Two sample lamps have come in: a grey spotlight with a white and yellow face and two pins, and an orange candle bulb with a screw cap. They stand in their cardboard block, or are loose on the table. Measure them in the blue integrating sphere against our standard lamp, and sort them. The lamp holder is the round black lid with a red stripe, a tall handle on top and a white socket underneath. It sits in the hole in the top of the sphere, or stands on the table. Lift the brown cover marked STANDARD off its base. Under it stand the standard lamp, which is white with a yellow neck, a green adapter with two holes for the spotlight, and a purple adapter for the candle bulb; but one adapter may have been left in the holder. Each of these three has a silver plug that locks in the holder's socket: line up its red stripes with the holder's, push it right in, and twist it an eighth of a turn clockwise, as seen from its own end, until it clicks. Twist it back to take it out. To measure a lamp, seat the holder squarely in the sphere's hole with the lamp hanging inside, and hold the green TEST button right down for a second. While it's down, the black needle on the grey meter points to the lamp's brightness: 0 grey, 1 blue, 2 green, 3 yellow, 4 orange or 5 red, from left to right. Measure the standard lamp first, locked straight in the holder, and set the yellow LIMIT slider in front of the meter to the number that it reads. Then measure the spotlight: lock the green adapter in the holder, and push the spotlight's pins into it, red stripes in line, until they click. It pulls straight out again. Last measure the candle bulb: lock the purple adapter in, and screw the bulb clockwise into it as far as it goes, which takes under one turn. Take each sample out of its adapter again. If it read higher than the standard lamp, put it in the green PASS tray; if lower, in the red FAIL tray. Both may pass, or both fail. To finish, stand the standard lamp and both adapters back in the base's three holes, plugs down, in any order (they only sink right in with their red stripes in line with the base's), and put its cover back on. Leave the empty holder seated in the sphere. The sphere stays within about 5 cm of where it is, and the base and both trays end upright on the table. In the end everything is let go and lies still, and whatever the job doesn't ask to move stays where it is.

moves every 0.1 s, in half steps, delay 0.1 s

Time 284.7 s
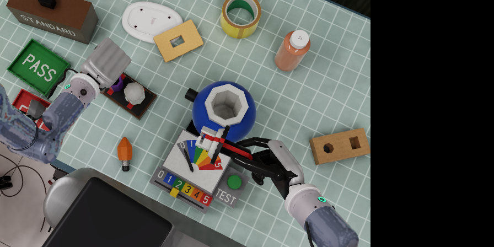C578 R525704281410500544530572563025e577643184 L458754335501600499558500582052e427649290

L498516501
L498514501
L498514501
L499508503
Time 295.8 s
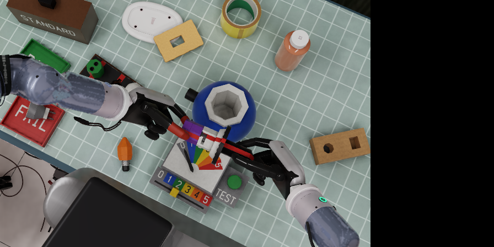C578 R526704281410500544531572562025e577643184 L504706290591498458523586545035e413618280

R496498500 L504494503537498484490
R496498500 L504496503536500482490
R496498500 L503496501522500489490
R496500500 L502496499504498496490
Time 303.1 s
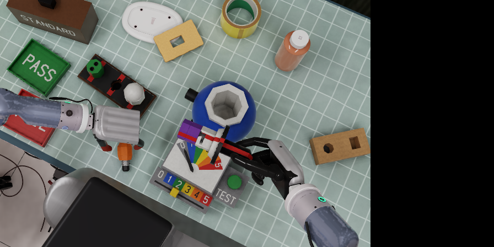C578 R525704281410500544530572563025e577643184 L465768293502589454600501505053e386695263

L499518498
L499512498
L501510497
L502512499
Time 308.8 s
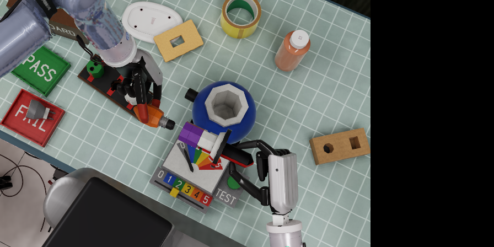C578 R525704278411497545543460581025e543709156 L485706297532533411524588542034e427634287

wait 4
L505500497
L511498495498502501490
L508498494
L508498494499502503490
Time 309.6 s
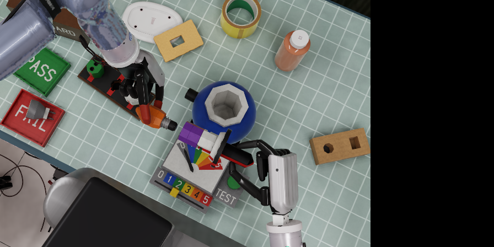C578 R525704278411497546543460581025e543709156 L486706297532532411524588541034e429634287

L511498495497502504490
L509498496
L509500496
L511500495
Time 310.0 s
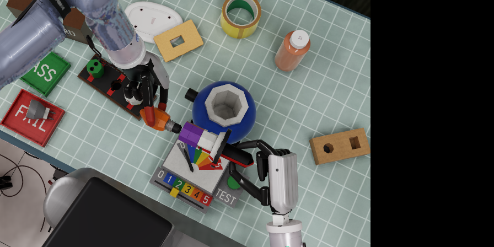C578 R525704278411497546543460581025e543709156 L488705295531532410523589539034e432635287

L509500496
L509502496
L512502496
L510500497
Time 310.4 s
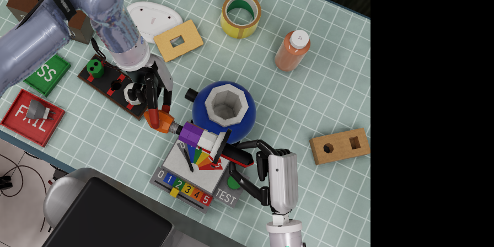C578 R525704278411497546543460581025e543709156 L491705294531531410523589539034e434635286

L510500497
L511500495
L509500496
L509502496
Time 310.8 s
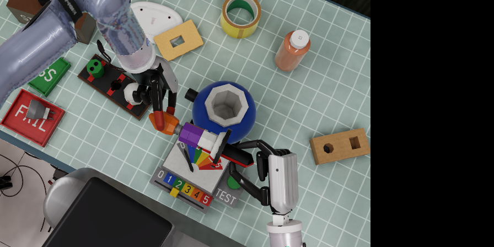C578 R525704278411497546543460581025e543709156 L492705293531531410523589539034e435635286

L511502495
L509500496
L507500496
L504500496
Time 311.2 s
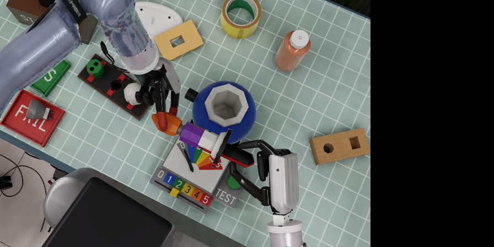C578 R525704278411497546543460581025e543709156 L494705293531532410522589540034e436635286

L504500496
R496498500 L504500496
L504500496
L504498496
L504498496
L504500496
R497498499487500506490 L504500496504500496490
R497498499473500513490 L503500496510500493490
R496496497467500514490 L502496495513502491490
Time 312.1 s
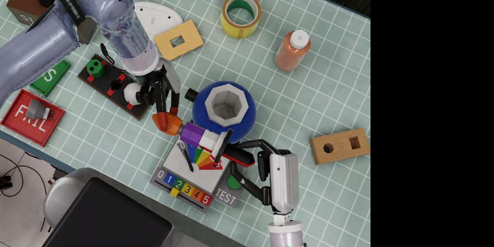C578 R525704278412497547545470584025e548706155 L494706293532535412523587543034e433633286

R497498499467500514490 L503496496516502492490
R497500499467500514490 L501498497516502492490
R497500499465500515490 L501498497514502493490
R497498499465498515490 L502498499514502493490
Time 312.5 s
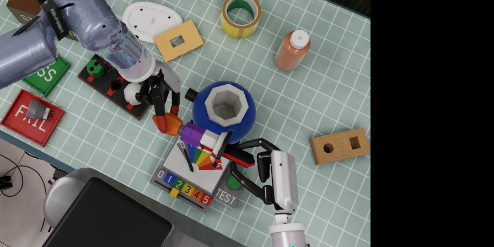C578 R526704278412498548548493588025e559695155 L494706293534542416527582551034e426628285

R497498499467498514490 L502498499514502493490
R495498498466498512490 L500498500516502492490
R495498498466500512490 L502498499516502492490
R497498499467500514490 L503498501516500492490
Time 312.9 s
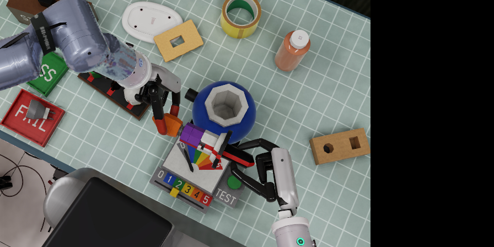C578 R525703278413499548547521586025e572677162 L494706293535549420531575559034e421624283

R497498499467498514490 L503498501514500493490
R497496499469498513490 L503498501515502490490
R498494501469498513490 L505496502515502490490
R496494502467498514490 L504496503516500492490
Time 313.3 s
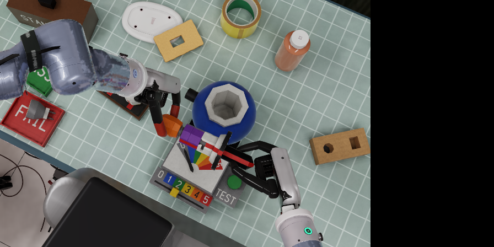C578 R525703278413501549543547577025e577653172 L494706293538555425534567566034e417619281

R499492503467500514490 L506494504518500491490
R496492502473504513490 L507492505517502489490
R502486508485500510490 L510490506512502492490
R501490506480496510490e385388606 L507494501510502493490
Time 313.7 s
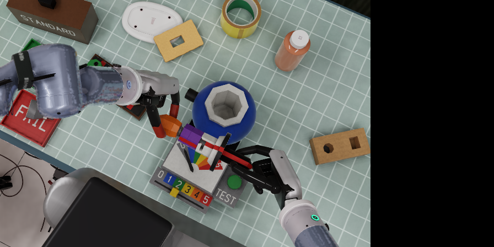C578 R525703277413503550539566564025e570626187 L494706293540560431536559572034e415615278

R502492504470494515490e364388626 L509494500513502491490
R503484496460488513490e359404617 L510494493513504491490
R503482487453486514490e379438593 L512494488513506491490
R498488483451486513490e408472577 L507498488513504491490
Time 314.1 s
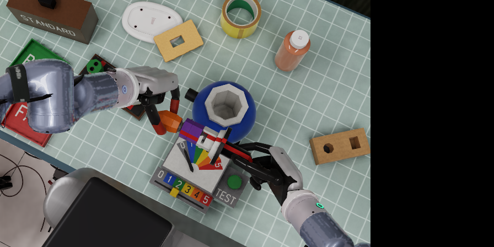C578 R526703280415500552530582549025e555615203 L495705295545564438538549579034e414612275

R491492487457488512490e443500561 L505500491516504492490
R489496492464490513490 L501498497517506494490
R488496495468492516490 L499498498518506496490
R488496495468494516490 L502498499517502494490
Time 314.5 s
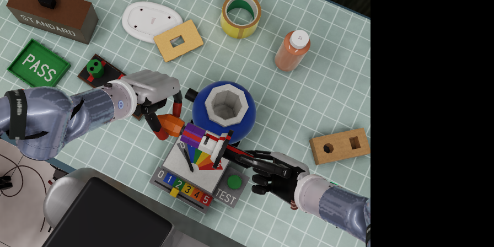C578 R527702279413506548520595524025e545616216 L495706293548568445541539583034e413611274

R488496495467494519490 L502498499517504494490
R490496494467494519490 L502498499517504494490
R490496494481496512490 L502498499510502497490
R490496494496496504490
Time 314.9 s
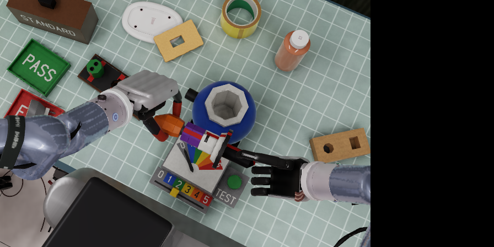C578 R526702279412507547511599505025e545625223 L495705293550571450543530586034e412612275

R492494497 L504498503
R492494497 L504496503
R491494500 L504496503
R491494500 L504496503
R491492500 L504496503
R493494499 L504496503
R493494499 L504496503501502497529
R493494499 L504496503501502497529
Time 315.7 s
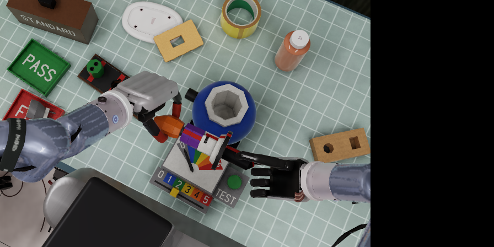C578 R526703279412507546510599503025e545626224 L495706293550571451543529586034e413612275

R493494499 L504496503502500499520
R505500506 L501498502500500500506
R507502505
R505502502
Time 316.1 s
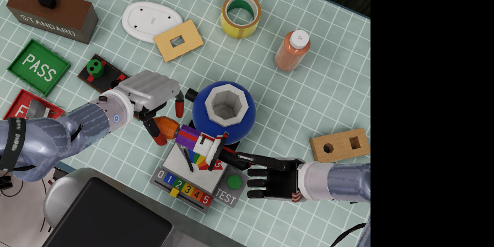C578 R525702278411506545508600504025e545625223 L496705293550571451543529585052e412612275

hold
R504502500514500493490 L497500499487496497500
R507502501528502484490 L496502497474492493500
R504498504533504481490 L496502500467488492500
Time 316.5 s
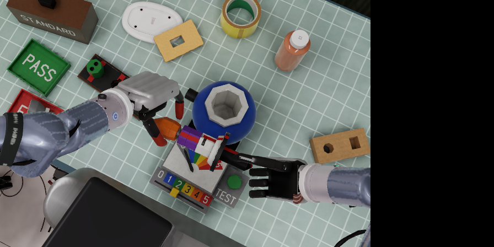C578 R525702278411506545512599511025e545622221 L496705293552567447543533584052e411612275

R502498504536504482490 L496502500467488492500
R502498504536504482490 L499498503467486492500
R502496504534504483490 L499498503467484492500
R500496504535502485490 L503494505466480490500
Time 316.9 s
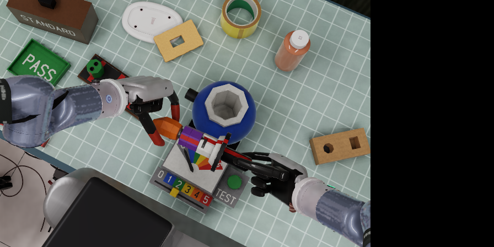C578 R526703278412506547525590535025e546612211 L494706292558552437539550577052e409612275

R501498502535504485490 L500498504467482492500
R505498502533506486490 L501496502467482492500
R505498502531506487490 L502498499468480494500
R507498501532506488490e622590390 L502498499468480494500
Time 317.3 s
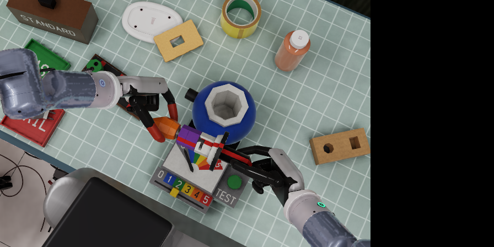C578 R525702278411505546535573558025e555613199 L494705293568534435533565569052e404617277

R507498501533508490490e640662364 L500498500469484495500
R512494501540504482490e619700363 L499498503470482497500
R521484505548508481490e588714367 L500498500470480497500
R535474512556512477490e551710377 L499500498470480497500
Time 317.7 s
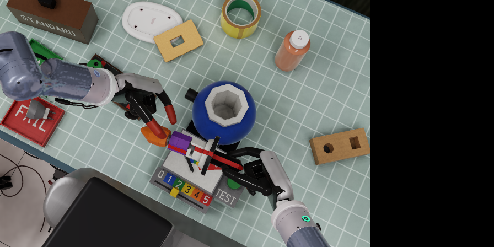C578 R521705276411503545538557573025e573638181 L494705293578517440526579556052e401623280

R537478511552512479490e510678403 L500500500470480499500
R513490505540504482490 L500500500471480501500
R497496499535500485490 L500498500472482503500
R497496499536500487490 L500500500470484503500
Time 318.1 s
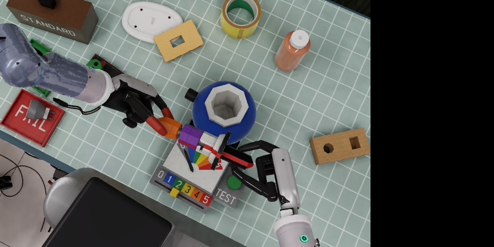C578 R526703277413502549548527583025e576668165 L493705293586507449519588543052e401626282

R497496499538500486490 L500500500469484504500
R498496501538500486490 L500500500469490509500
R498496501536500487490 L500500500469496513500
R497496499535500485490 L502500499468500516500
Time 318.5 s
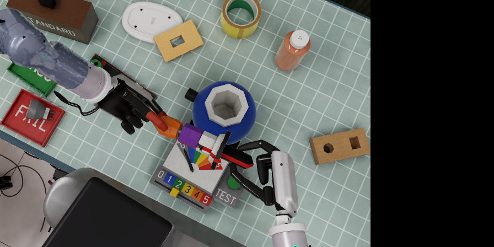C578 R525703277413499549549499587025e564690155 L493705294590501456511596524052e404630284

R499494498537500484490 L501502497468500516500
R499494498538500486490 L501502497467500514500
R497496499538500486490 L500502496467502514500
R497496499521500494490 L501502497480502510500
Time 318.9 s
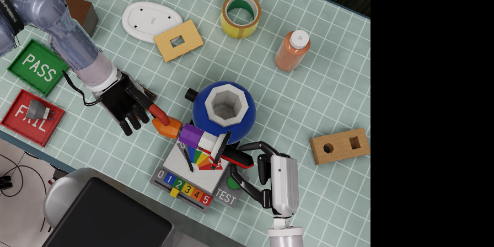C578 R525703277412498548546467582025e545706152 L493704294590501456499600499052e415637288

R497494499507500501490 L503502496495500503500
R498496501
hold
hold
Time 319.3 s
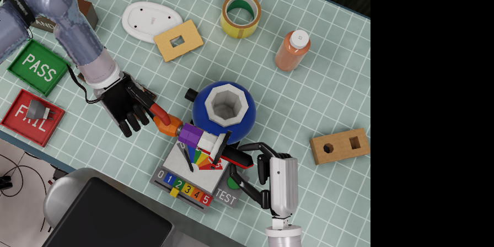C578 R525703277413496548547465581025e540710153 L493705293590501456497600497052e418639289

R497496499
hold
hold
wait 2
L500500500500500500460
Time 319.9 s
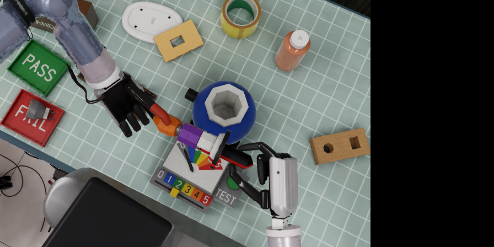C578 R525703277412496548546465581025e539710153 L493705293590501456497600497052e418639289

L500500500500500500460
L500500500500500500471
L500500500500500500472
L500500500500500500472
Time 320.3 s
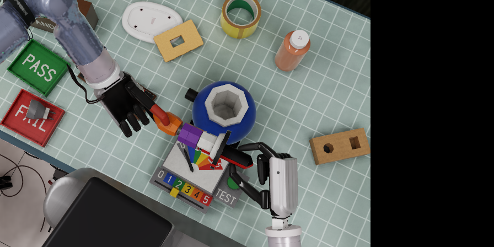C578 R525703277412496548546465581025e540710153 L493705293590501456497600497033e416638289

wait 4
R500500500495500503490 L500500496513492494490
R502500499489500505490 L501500493525484488490
R497498499487498506490 L499496494532488484490
R497498499487498506490 L501496497536494482490
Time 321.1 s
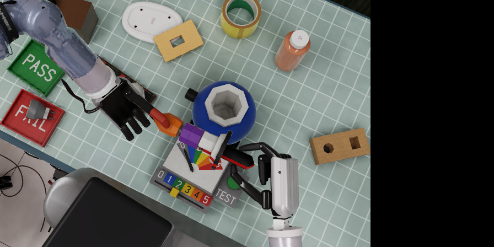C578 R526703277413496549547470583025e543708152 L493705293593500462503600508033e409633287

R497500499488500504490 L500498500536498482490
R497500499488500504490 L501498502536500482490
R498502501487500506490 L502498504536500482490
R498502501487500506490 L502498504539498483490
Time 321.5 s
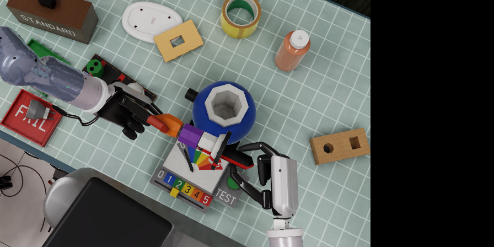C578 R525702277413497549548479585025e550703151 L494705292593498464515594532033e399626281

R498502501487498504490 L499498503537498484490
R497500499487498504490 L499496503538500481490
R499502498487500504490 L502498504538500481490
R499504498487500504490 L502498504539500483490
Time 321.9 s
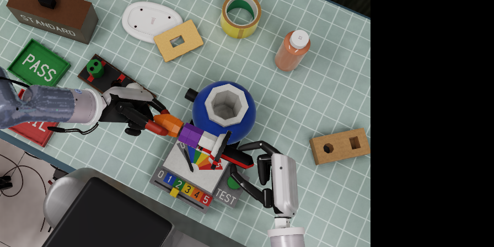C578 R525702277413498549549490586025e558696153 L494705293593495464527577558033e400620278

R498502501488500504490 L501496506537500484490
R498502501488500504490 L501496506534498483490
R497504499487500506490 L502498504533496481490
R499504498487498504490 L502498504533496481490
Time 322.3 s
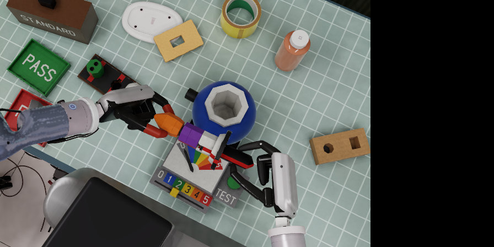C578 R525702277413498550550499587025e564690155 L495704293592495461535555576033e410619280

R499504498487498504490 L502498504533496481490
R497504499487500504490 L503498505532498480490
R497504499487500504490 L503498505532498480490
R497504499488498504490 L502496504533498481490
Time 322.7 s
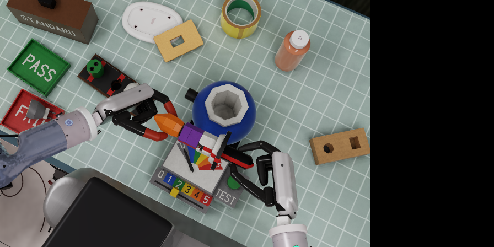C578 R525702277413498550550508586025e569684157 L495704293591494460540533586033e411630286

R497502499488498504490 L502496504532498480490
R499504498487500504490 L502496504534498479490
R499504498487500504490 L502496504535498480490
R499504498487498504490 L504494503535498480490
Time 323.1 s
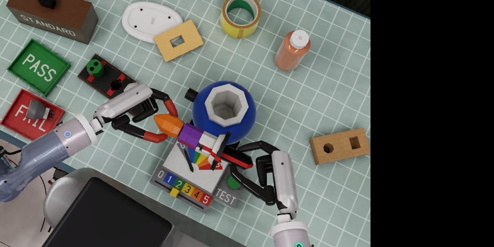C578 R525702277413499550549518585025e573676160 L495704294591493458542505590033e410648290

R500502500487498502490 L504494503535498480490
R499502498487500502490 L502494504534498479490
R497504499487500504490 L502494504534498479490
R499506498487498504490 L503494501535498480490
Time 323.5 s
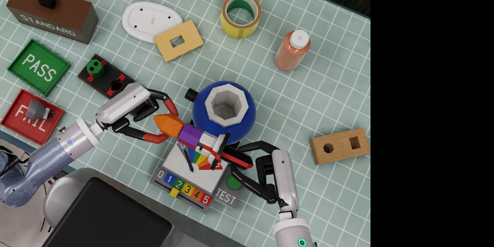C578 R525701277413500550548528583025e576667164 L495703294590492457540474588033e409666288

R499504498488498504490 L503492501535500480490
R499504498488500504490 L503492501537500480490
R499504498487500504490 L503492501538498481490
R499504498486498503490e505444524 L502494499537498480490
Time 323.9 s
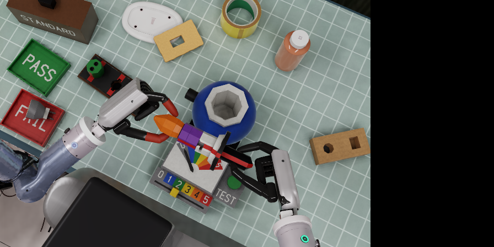C578 R525702277414500550547537580025e578659168 L495703294589493455535448577033e411678285

R499502498487498502490 L502492499537500480490
R499502498488498504490 L502492499535500480490
R499504498487500504490 L502492499535500480490
R499504498487500504490 L501494497537498480490
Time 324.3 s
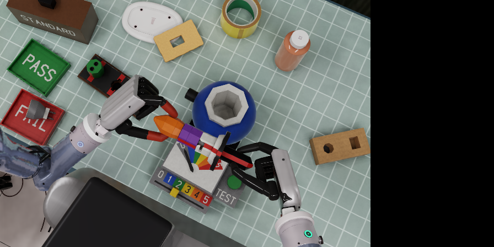C578 R525701277413501550545546576025e578649172 L495702294588493453527426561033e414688280

R499504498492498502490 L501494497523498488490
L501496497507500496490
L502494499
L502494499
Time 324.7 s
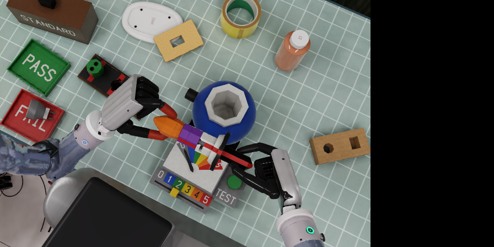C578 R525701277413502550544549575025e578645174 L495702294588494453524419554033e417693277

L502496499
L502496499
L502496499
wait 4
R500502500489498505490 L500500500502500499490
R500502500478498511490 L500500500504500498490
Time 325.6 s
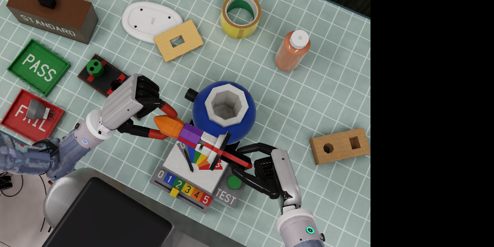C578 R525702277413502550543551574025e576642176 L495701294588494452523419554033e417693277

R500498500475498512490 L500498500505500497490
R500496500475498512490
R499494503474498511490 L498498501505500497490
R499492503474496511490e403414588 L498496501504500496490
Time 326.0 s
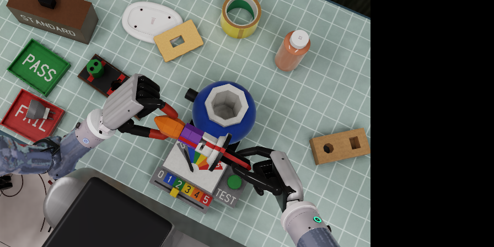C578 R525703277413502549537568563025e567621188 L496701294588494452523417551033e417694276

R501492502473494509490e417446572 L499498498505500497490e494514487
R500496500476492505490 L501502497505500497490e492514488
R500500500477494507490
R501502502476494510490 L502504499504500498490
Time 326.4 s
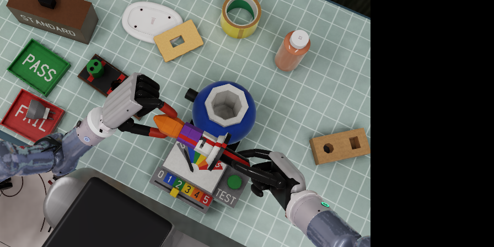C578 R525702277412503548529582549025e552611202 L496701294587494452521415548033e417696274

R501500502485496505490
hold
hold
hold
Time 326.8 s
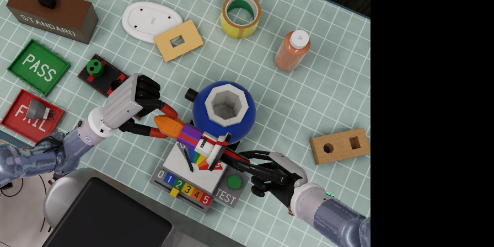C578 R525702277411504546526587542025e549611207 L496701294587494451520414547032e418697273

hold
R500500500495500503490
R500502500489500505490
R500502500487498506490
R499502498487498506490
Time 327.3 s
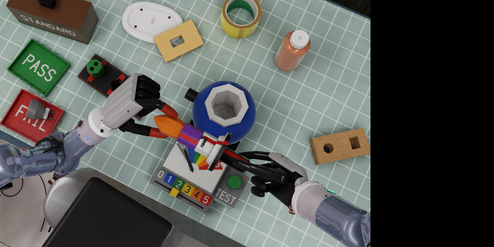C578 R525702277411504546523590537025e548612209 L496701294587494452520414547032e418698273

R499502498487498506490
R500500500487498506490
R500500500493500504490
hold
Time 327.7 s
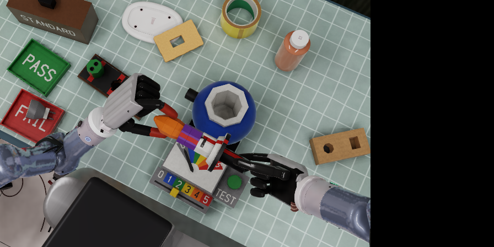C578 R525702277411504545519594530025e547615213 L496701294587494452520414547032e418698273

hold
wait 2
L500498500500500500532
L500498500500500500532
L498500501500500500522
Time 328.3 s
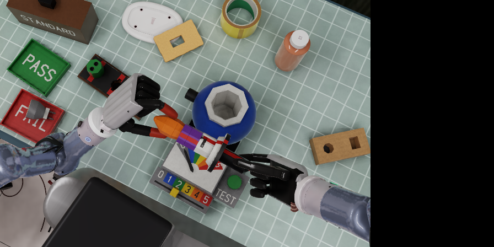C578 R525702277411504545519594529025e547615213 L496701293587494451520414547050e418697273

L499502503501500502506
hold
hold
hold
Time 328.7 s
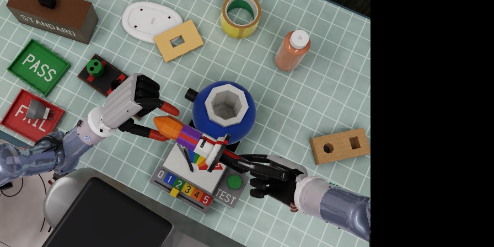C578 R525702277411504545519594529025e547615213 L495701294587494451520414547052e418697273

L473502513496500502500
L447504528
L435504539497498504500
L461502524
